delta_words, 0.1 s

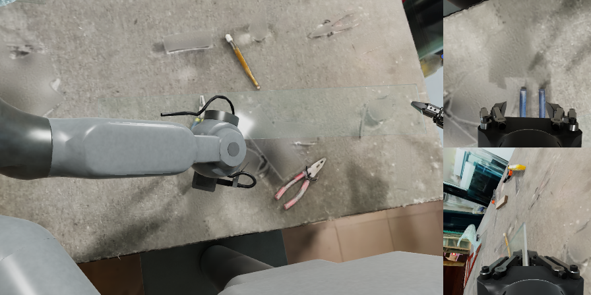R 614 725 287, -76 38 54, 46 89 3, 10. L 82 814 147, 3 100 8, -99 1 17, 69. Camera 867, 16 96 21, 99 -16 0

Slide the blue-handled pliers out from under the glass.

R right 0 tipaway 0 close 6 L left 7 down 2 away 2 ccw 1 tipleft 1 open 1
